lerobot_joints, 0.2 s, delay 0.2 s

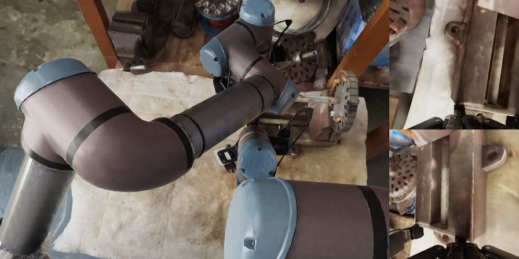R joints 92 -69 142 -197 -93 270, 495 -117 32, 57 -2 -82, -82 -5 -57, 0. L joints 51 -50 79 -114 -102 -140, 586 -114 37, -20 -10 -98, -95 -21 22, 0. Camera 75 -14 1010, 38 5 -92, 12 -99 0
{"right_j1.pos": 92.4, "right_j2.pos": -68.9, "right_j3.pos": 141.9, "right_j4.pos": -197.5, "right_j5.pos": -93.3, "right_j6.pos": 269.9, "right_grip.pos": 0, "left_j1.pos": 51.1, "left_j2.pos": -49.8, "left_j3.pos": 79.3, "left_j4.pos": -114.2, "left_j5.pos": -102.2, "left_j6.pos": -140.4, "left_grip.pos": 1}

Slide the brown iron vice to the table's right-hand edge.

{"right_j1.pos": 89.1, "right_j2.pos": -69.3, "right_j3.pos": 142.2, "right_j4.pos": -197.5, "right_j5.pos": -92.4, "right_j6.pos": 267.9, "right_grip.pos": 0, "left_j1.pos": 49.7, "left_j2.pos": -47.5, "left_j3.pos": 75.2, "left_j4.pos": -112.4, "left_j5.pos": -102.2, "left_j6.pos": -140.7, "left_grip.pos": 0}
